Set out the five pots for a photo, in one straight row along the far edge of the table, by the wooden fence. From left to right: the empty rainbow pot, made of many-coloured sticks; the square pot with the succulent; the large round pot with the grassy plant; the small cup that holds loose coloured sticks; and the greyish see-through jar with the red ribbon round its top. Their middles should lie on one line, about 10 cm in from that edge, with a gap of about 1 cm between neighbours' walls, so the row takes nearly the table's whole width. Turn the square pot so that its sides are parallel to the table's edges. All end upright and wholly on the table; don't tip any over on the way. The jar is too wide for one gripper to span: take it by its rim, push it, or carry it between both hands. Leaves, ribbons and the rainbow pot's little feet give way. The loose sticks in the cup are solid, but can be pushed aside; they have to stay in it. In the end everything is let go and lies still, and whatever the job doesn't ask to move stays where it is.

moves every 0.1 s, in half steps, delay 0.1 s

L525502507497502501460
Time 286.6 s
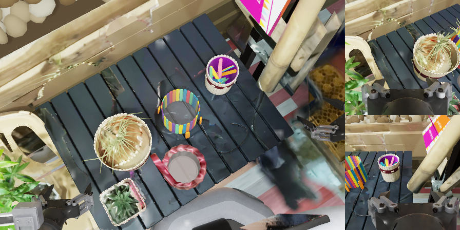C574 R590709314454561565583503556090e656617196 L441707265501582557600497503090e435612140

L548504514494504504460
L571502522492508504460e464520544
L576500526492508504472e458524555
L569500521492508504483
L573502523492508504492
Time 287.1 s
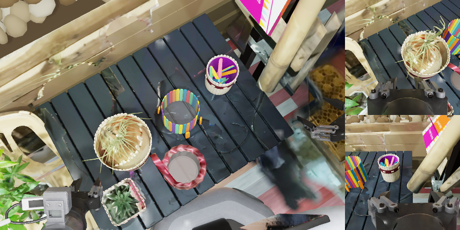C574 R590709314454561565583503556090e656617196 L455709269500586551600501499034e429617150

L575504523492508505500e438514592
L571502520494510504500
L570502524494510504500
L571506526492508504500e465532611
L564504528494508504500e473532607
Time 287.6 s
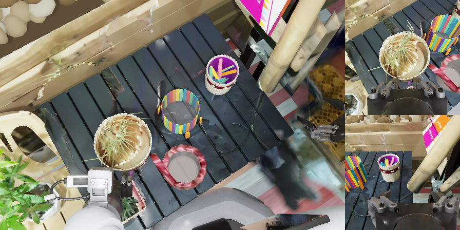C574 R590709314454561565583503556090e656617196 L470710273499589545600504494033e420623168

L552506532493508506500
L552510538492508505500
L530506528497506503500e490512578
L519506528499504504500
L518512526495504502500
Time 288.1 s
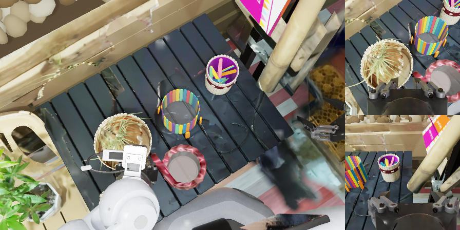C574 R590709314454561565583503556090e656617196 L481712280498591541599508489033e417630191

L525512531495504502500e504514563
L508508520
L507510515
L502514511497502501500e493492536
L504514512e490486543
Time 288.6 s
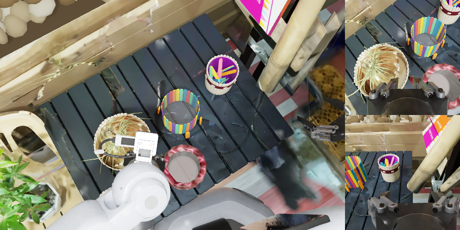C574 R590709314454561565583503556090e656617196 L485714285497592538599509486033e418633201

L500512513
L502512507499500502500
L502508507497500501500e494486534
L501508509e488478543
L498506512499502502500
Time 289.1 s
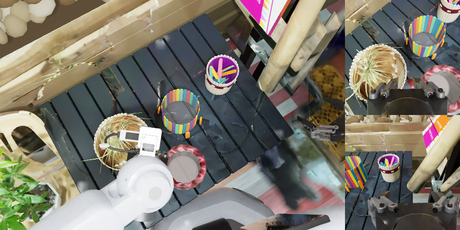C574 R590709314454561565583503556090e656617196 L486717287497593536599509486033e417631208

L500508506
L503506503
Le492482527
Le491482524
L495498502
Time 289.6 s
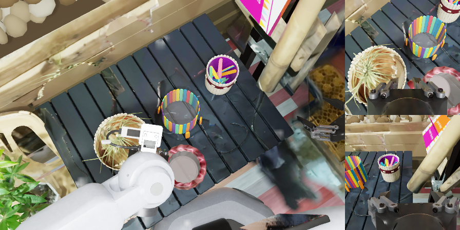C574 R590709314454561565583503556090e656617196 L486718288497593536598509485033e415628213

hold
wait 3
L499520508
L498538516
L496544518
L495540513e503492537
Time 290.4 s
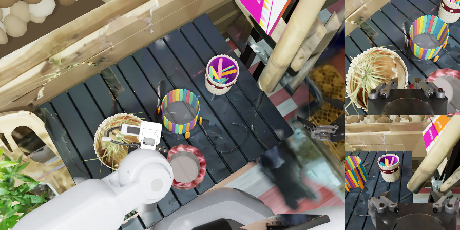C574 R590709314454561565583503556090e656617196 L486722290497593536598509485033e416628216

L497532509e500486540
L494524511
L497520508
L500516506
L500514506e500488528
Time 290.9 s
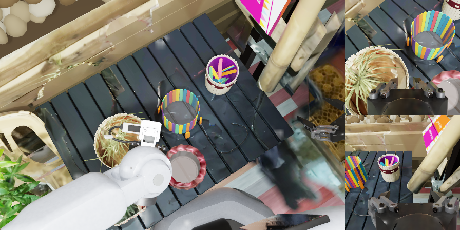C574 R590709314454561565583503556090e656617196 L485729293497593536598509485033e416627221

L500512504e499484532
L496510505
L499510504
L500508504
L500506504499500502468e501492520
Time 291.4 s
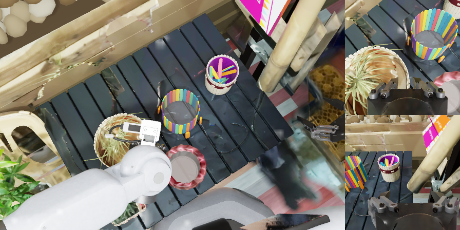C574 R590709314454561565583503556090e656617196 L485732294497593536598509485033e416625225

L501504503499500502467e500488523
L499500504502502501478
hold
hold
hold
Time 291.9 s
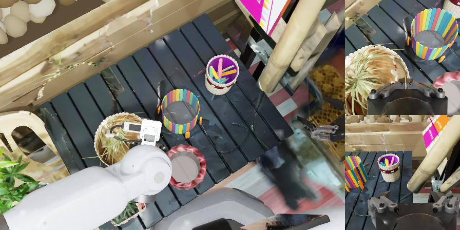C574 R590709314454561565583503556090e656617196 L485732294496593536598510484003e416624228

hold
L502484501
L502468501
L500448504
L498436510
L500454511e490478509
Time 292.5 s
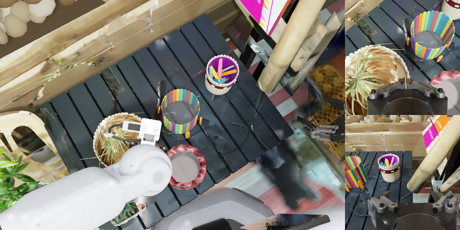C574 R590709314454561565583503556090e656617196 L485727292497594535598509484003e415622227

L501478509e498488512
L500494506
L500496504
L500494504
L500494506
L500494506
L500494506
L500496504
L500496504
L500496504
L500496504
L500496504
L502494535
L504494563
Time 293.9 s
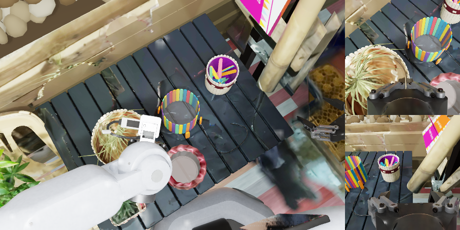C574 R590709314454561565583503556090e656617196 L485723294497593536598509484003e414619229

L500494562
L499498559
L502500563e520484556
L503496572e519478563
L496494575
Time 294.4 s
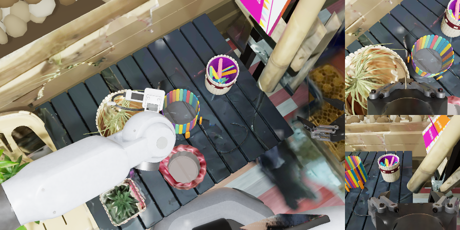C574 R590709314454561565583503556090e656617196 L488722309497593536598509484003e418618239

L499500572
L503498567
L501498571e528478557
L501502573e532472563
L499502572
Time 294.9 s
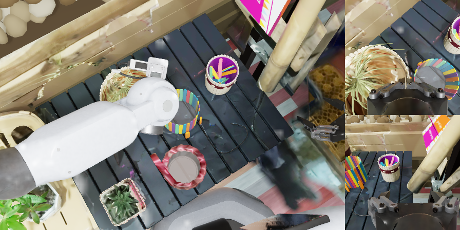C574 R590709314454561565583503556090e656617196 L490721328498593536598509484003e425615252

L497506571
L502512569
L502510569e542478554
L497514561e539472551
L490514550
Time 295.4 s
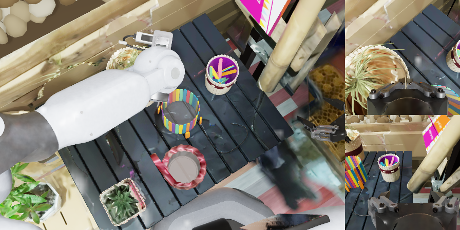C574 R590709314454561565583503556090e656617196 L492724342498593536598509484003e433612262

L490516539
L494510521
L494516511e518486520
L495522502e518484520
L493520506
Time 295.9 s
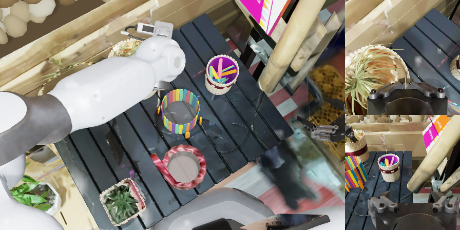C574 R590709314454561565583503556090e656617196 L492728348497593536598509484003e439610268

L491514507
L493512506
L497514503e513494511
L497512503e514492514
L494510504
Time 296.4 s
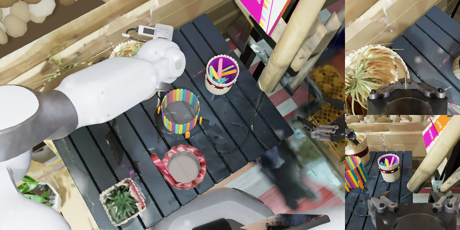C574 R590709314454561565583503556090e656617196 L492731349497593536598509484003e441609270

L491508507
L494506504
L497504501
L497502501
L497502503
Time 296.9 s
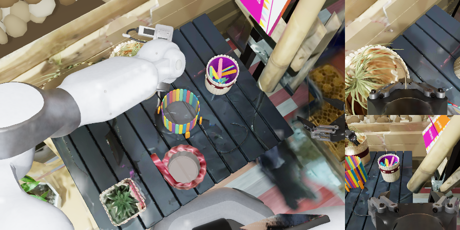C574 R590709314454561565583503556090e656617196 L492732350497593536598510484003e442609271

L497502501
hold
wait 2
L498500499499500502518
L498500499499500502518
L499500497500498500515
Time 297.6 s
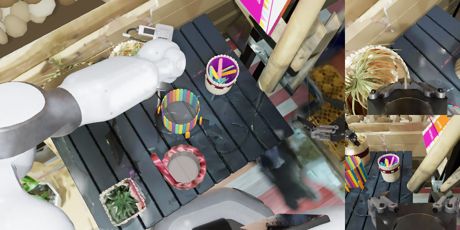C574 R590709314454561565583503556090e656617196 L491732350496593536598510484010e443609271

L500504496
L500504494
L501506492
L501506492
L501506492
L501506492
L500504496
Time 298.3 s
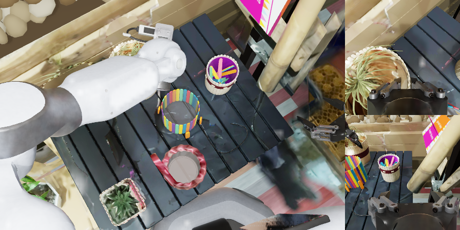C574 R590709314454561565583503556090e656617196 L491732351496593537598510485020e442609271

L499502497
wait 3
L501466485
L502430471
L513420471501504498507
L520434469500508496507
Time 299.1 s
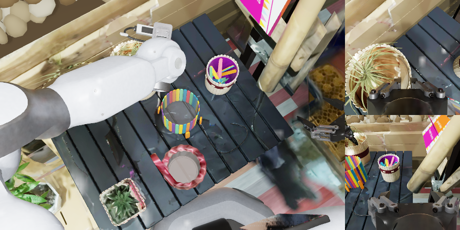C574 R590709314454561565583503556090e656617196 L491724347495593536598511486020e438605270

L527456461500508496505
L531468456500506496500
L545482446500508496500e490480498
L549486443500508496500e494482500
L544490446499508497500
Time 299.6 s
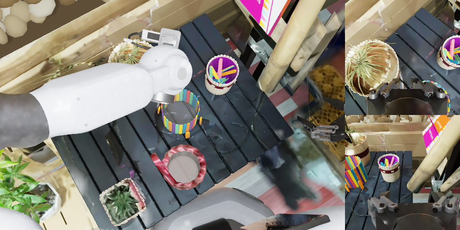C574 R590709314454561565583503556090e656617196 L498715336501593536598507480026e432599267

L544498446500508496500
L546506445500508496500
L544510444499508497500
L544514450500508496500
L542516456500508496500
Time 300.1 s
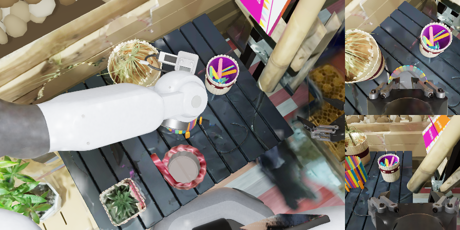C574 R590709314454561565583503556090e656617196 L508716323506594535596504474026e432600267

L536518460497506497500
L531512469499504497500
L520508482
L516512487501504498500
L514514492
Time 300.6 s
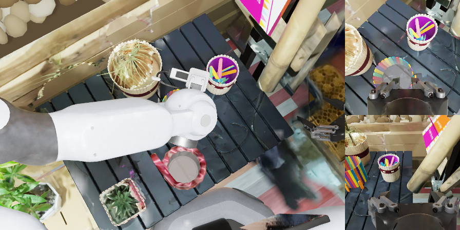C574 R590709314454561565583503556090e656617196 L515719315509594534595501470026e434604267

L512516492
L510514495498502499500e504518495
L507510498e502516494
L506508500
L507508498
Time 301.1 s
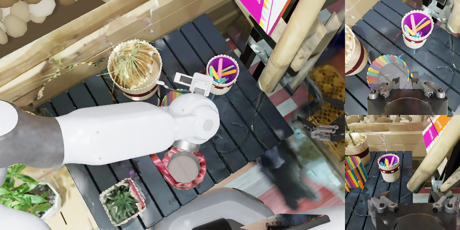C574 R590709314454561565583503556090e656617196 L517722314510594533595501469026e435607266

L508508496501502498500
L507508498
L503506499
hold
hold
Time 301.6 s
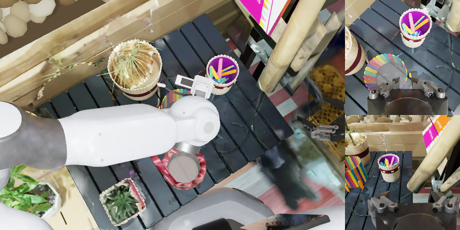C574 R590709314454561565583503556090e656617196 L518724313511594533595500468026e435609266

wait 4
L502514505
L503526510
L502536511
L501534513
L500530511
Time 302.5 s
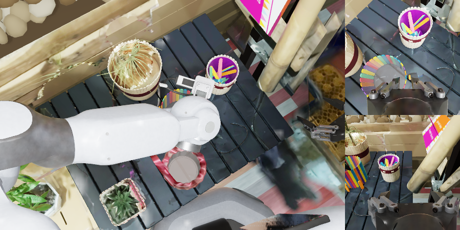C574 R590709314454561565583503556090e656617196 L520730315512594533595500468026e438611267

L499524508e507524492
L500520506e503524491
L500516504
L500512506
L500510504
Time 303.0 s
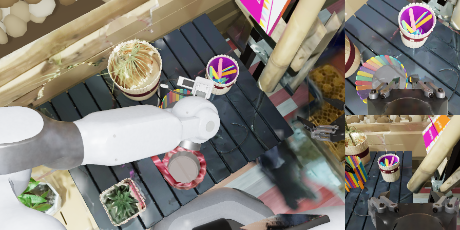C574 R590709314454561565583503556090e656617196 L520734317511594533595500468026e440615266

L501510503
L501510503
L501508503
L499506502500500500474
L500504500500500500474
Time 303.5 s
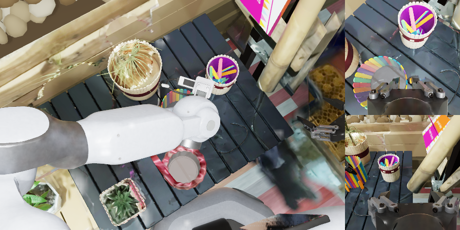C574 R590709314454561565583503556090e656617196 L520736318511594533595500468021e441617266

L498502499500500500484
Le498508493
Le498508493
hold
hold
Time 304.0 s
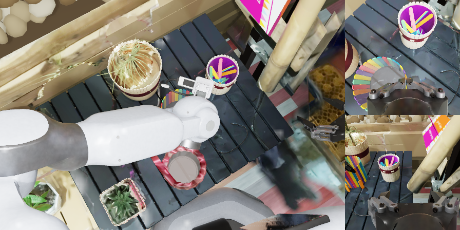C574 R590709314454561565583503556090e656617196 L520737318512593534595500468003e440617266

hold
L499486497
L499470497
L503448503
L504438506
L504458506
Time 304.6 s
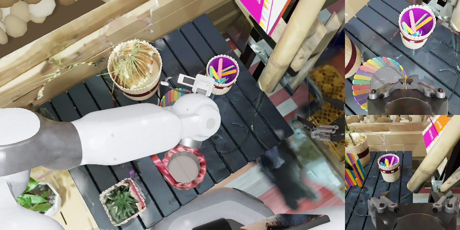C574 R590709314454561565583503556090e656617196 L520730317511594533595500468003e439615265

L503482503
hold
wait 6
L482498496
L465496491
L444494484
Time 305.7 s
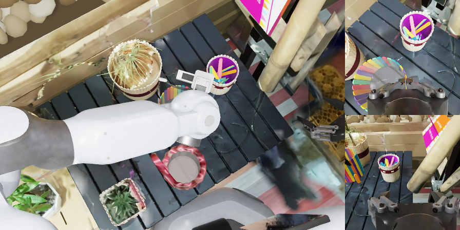C574 R590709314454561565583503556090e656617196 L518726317511594533595500468003e435612264

L437490479
L440492478
L441492480
L437492481
L436492483
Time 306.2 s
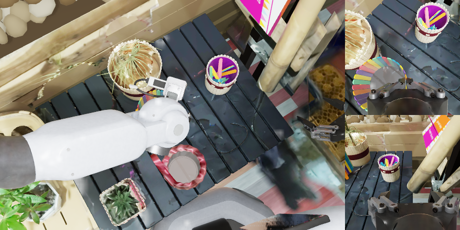C574 R590709314454561565583503556090e656617196 L502725313511594533595500468003e424606256

L436494489
L433496492
L433498497
L434500499
L432502505
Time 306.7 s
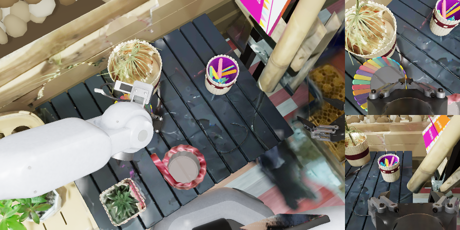C574 R590709314454561565583503556090e656617196 L486723310512594533595500468003e415600247

L429502508
L428504510
L427506512e487474484
L429508512e489474490
L429506514
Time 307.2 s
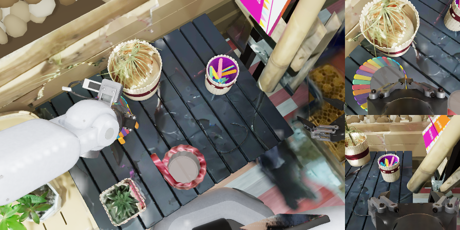C574 R590709314454561565583503556090e656617196 L469724312512594533595499468003e411595241

L425508513
L427508512
L427510512
L426510511
L427510512
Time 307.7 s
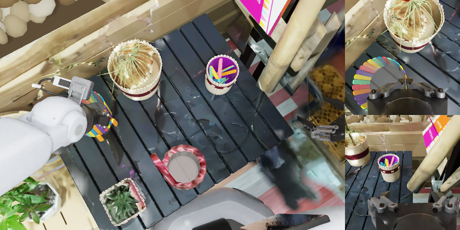C574 R590709314454561565583503556090e656617196 L453726314512594533595499467003e408592237

L432514511
L440516512
L443516509
L456516505
L471510502
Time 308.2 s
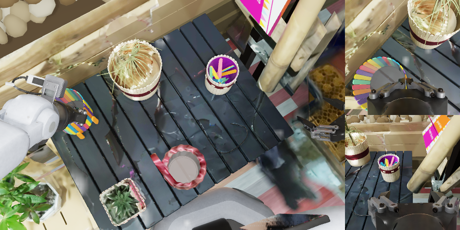C574 R590709314454561565583503556090e656617196 L439729316512594533595500468003e408592236

L485516501
L493520502
L496522500
L496516500
L496514500
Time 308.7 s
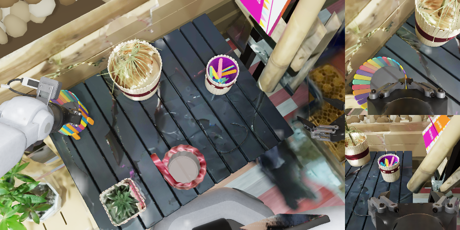C574 R590709314454561565583503556090e656617196 L435733316511594533595500468003e408593237

L497512501
L497512501
L497512501
L497512501
L500508500
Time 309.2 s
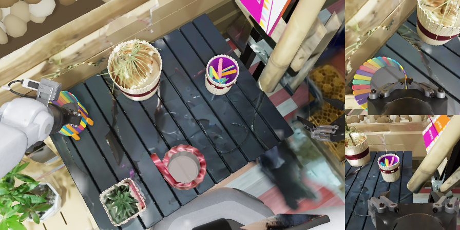C574 R590709314454561565583503556090e656617196 L434736317511594533595500468003e409595238

L500504500
hold
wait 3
L503502499500502500518
L503500499500502500518
L500500500500500500515
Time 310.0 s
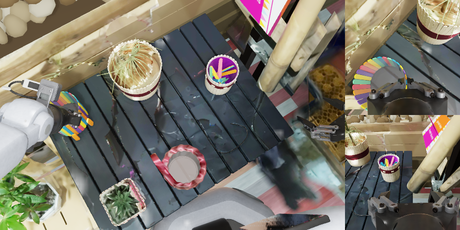C574 R590709314454561565583503556090e656617196 L434737317511594533595500468010e409595238

hold
hold
hold
L497468490
L495438479
L498432471503504499505
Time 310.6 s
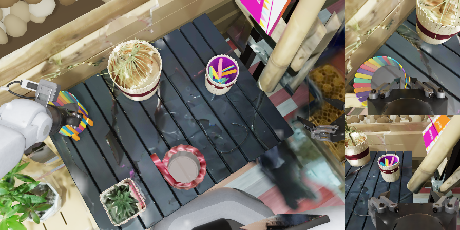C574 R590709314454561565583503556090e656617196 L433733315511594533595500468019e408593235

L508442467503510499505
L521460448501514498500
L532468442503516497500
L535478440501514496500
L535480440501516496500
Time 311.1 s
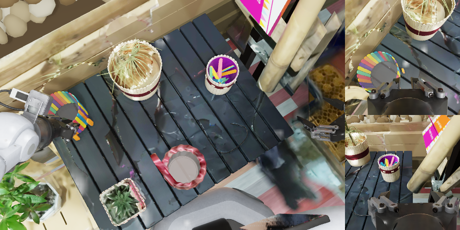C574 R590709314454561565583503556090e656617196 L436722304515593534591500459024e403585222

L537480439503518499500
L536484439503514499500
L539486440503514497500e492498442
L537486439503516497500e494500436
L537488439503514497500
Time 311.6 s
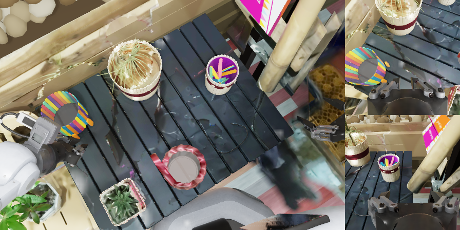C574 R590709314454561565583503556090e656617196 L443718289521592534584501446024e401582209

L537488441503516497500
L537488435503516497500
L533490440503514499500
L533492435503516499500
L531494433503516497500
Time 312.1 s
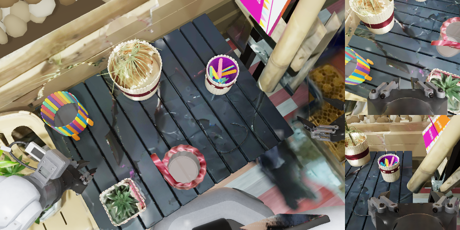C574 R590709314454561565583503556090e656617196 L451715274526591534576502435024e401581196

L526496435501514496500
L528498436501514496500
L528498436503516497500
L528500436503514499500
L530506436503514499500
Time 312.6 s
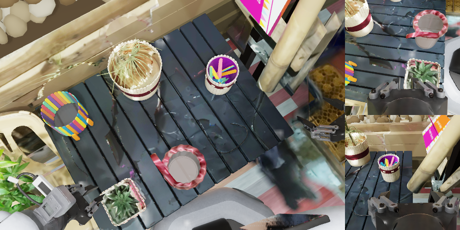C574 R590709314454561565583503556090e656617196 L457715258532589532566503425024e402580182

L536508432503516497500
L533510435501514496500
L530516449501512498500
L527520463501510498500
L524520469501508498500
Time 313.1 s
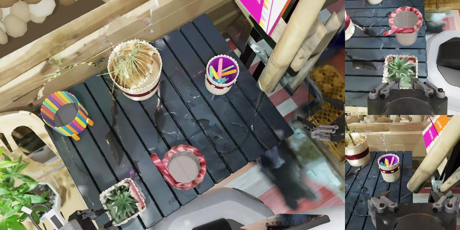C574 R590709314454561565583503556090e656617196 L464717245537588530556505417024e404580176

L511512481
L510514491500504500500
L511516500500506500500
L510518497
L507514498500504500500e497512514
